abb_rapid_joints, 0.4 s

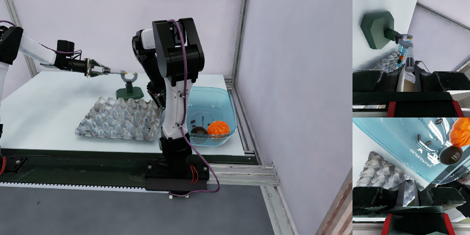R joints 25 81 63 -70 24 78, 226 -238 113, 22 -35 -91, -81 -59 3, 24. L joints -12 126 84 12 58 -81, 468 45 145, 29 -92 -25, 34 -15 93, 24. Camera -552 -333 565, 84 5 -55, 5 -100 0
T_ROB_R: MoveAbsJ [25.3,80.7,62.9,-69.6,23.8,78.5], vmax, fine, tool0;
T_ROB_R: g_MoveTo 23.9;
T_ROB_L: MoveAbsJ [-11.7,125.7,84.1,12.1,58.0,-81.1], vmax, fine, tool0;
T_ROB_L: g_MoveTo 23.8;

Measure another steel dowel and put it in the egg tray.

T_ROB_R: MoveAbsJ [-2.5,79.9,55.7,-49.5,18.6,46.2], vmax, fine, tool0;
T_ROB_R: g_MoveTo 24.6;
T_ROB_L: g_MoveTo 0.0;
